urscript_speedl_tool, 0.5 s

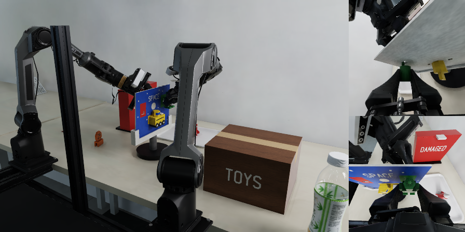R -15 294 1069, -62 65 43, 57 0 82, 44. L -71 296 1101, 88 48 -2, -40 71 -58, 26. Camera 491, 0 31 95, 100 0 0

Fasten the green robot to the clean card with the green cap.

speedl(in_tool([-0.003, -0.001, 0.006, 0.00, 0.00, 0.00]), a=5) # right
rq_move(255) # right
speedl(in_tool([-0.003, 0.006, 0.004, 0.00, 0.01, 0.00]), a=5) # left
rq_move(255) # left
